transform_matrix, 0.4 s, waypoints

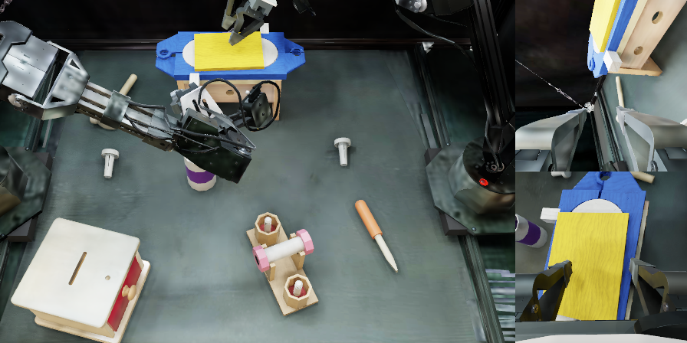R 288 15 172, -32 45 -83, 95 19 -26, 62. L 102 103 168, 84 43 -33, -22 -29 -93, 34. Camera -500 -11 857, 55 -3 -84, -2 -100 2
right matrix: -0.039 0.947 -0.319 0.288 0.871 0.189 0.454 0.015 0.490 -0.260 -0.832 0.172; gripper: 0.062
left matrix: 0.494 -0.220 0.841 0.102 -0.857 -0.287 0.428 0.103 0.147 -0.932 -0.330 0.168; gripper: 0.034

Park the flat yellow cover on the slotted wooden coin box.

right matrix: -0.042 0.947 -0.317 0.286 0.864 0.194 0.464 0.016 0.501 -0.255 -0.827 0.174; gripper: 0.063
left matrix: 0.428 -0.082 0.900 0.124 -0.901 -0.117 0.418 0.057 0.071 -0.990 -0.124 0.155
